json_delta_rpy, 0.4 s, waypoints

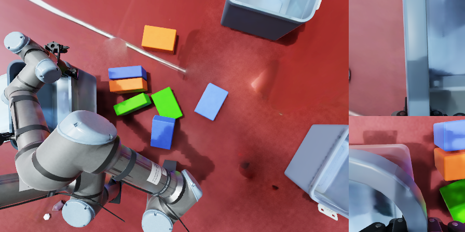R 538 403 353, -20 -1 -98, 8 -100 0, 16. L 195 709 333, 12 0 -99, 7 -100 1, 17. Camera 428 -198 1190, -4 5 -100, 11 -99 -6

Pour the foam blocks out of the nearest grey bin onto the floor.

{"right": {"position": {"x": -4.4, "y": -1.2, "z": -8.1}, "rotation": {"roll": -0.1, "pitch": 1.3, "yaw": 0.0}, "grip": 0.00}, "left": {"position": {"x": 0.1, "y": 2.4, "z": 0.8}, "rotation": {"roll": 0.4, "pitch": 0.8, "yaw": -0.1}, "grip": 0.00}}
